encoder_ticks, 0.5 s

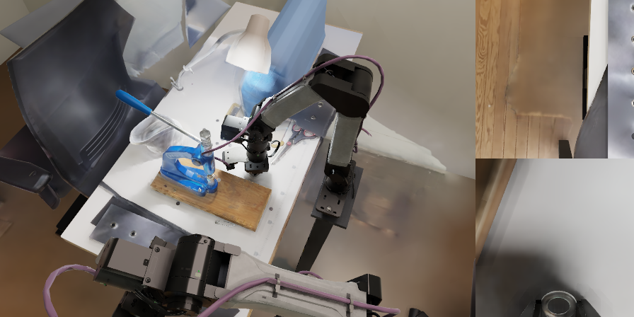R joints 7 95 42 -35 -1 -19, 242 -199 11, 3 1 -100, 44 -90 0, 16. L joints 13 73 91 -79 5 10, 270 278 323, 49 2 -87, 3 -100 0, 90. Camera 53 369 977, 22 -51 -83, -92 -39 0
2128,3125,2522,1647,2041,1830,16,2197,2879,3082,1147,2109,2163,90

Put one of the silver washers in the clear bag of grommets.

2096,3078,2571,1565,2038,1853,12,2197,2879,3082,1147,2109,2163,90
